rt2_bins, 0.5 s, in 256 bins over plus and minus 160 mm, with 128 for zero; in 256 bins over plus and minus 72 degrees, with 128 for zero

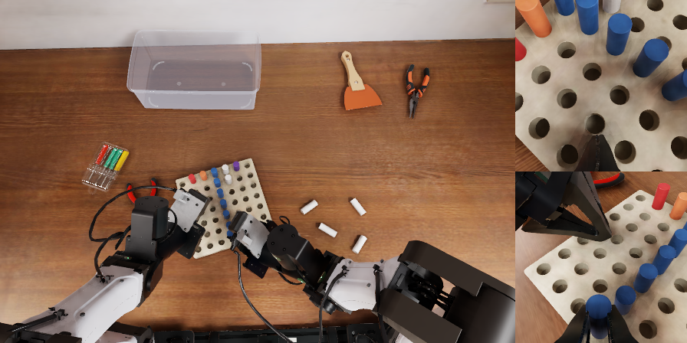R 213 68 56, 42 74 -52, 87 -50 0, 12. L 261 153 29, 54 -36 -76, -54 -84 1, 0. Camera 68 29 794, 37 -2 -93, -3 -100 1

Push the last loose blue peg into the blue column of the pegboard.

0 127 127 116 126 129 128 255 128 128 128 128 128 128 255
